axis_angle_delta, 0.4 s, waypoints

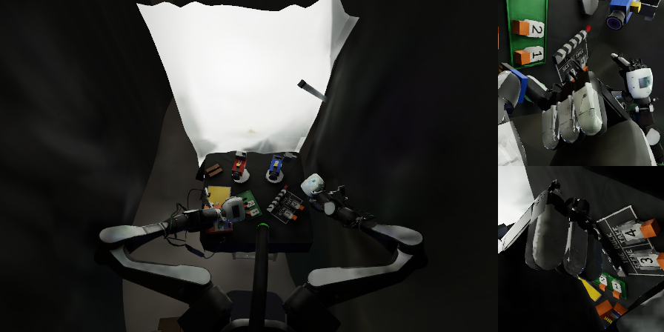R 424 -270 91, 0 1 -100, -92 -40 0, 97, tips 26 133 65, 32 7 74, 20 72 4, 37 72 -9, 51 70 -22. L 339 105 108, 5 -3 -100, 19 -98 4, 6, tips 28 -88 78, 26 -55 80, 14 -73 20, 29 -74 7, 44 -78 -6. Camera -118 18 1182, 54 2 -84, 1 -100 -1

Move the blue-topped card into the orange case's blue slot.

right position: 0.0 0.0 0.0; rotation: -0.72 -0.22 0.65 0.1
left position: -1.8 1.3 -1.6; rotation: 0.22 0.60 -0.77 2.4; gripper: 0.0; thumb: 0.0 0.0 0.0
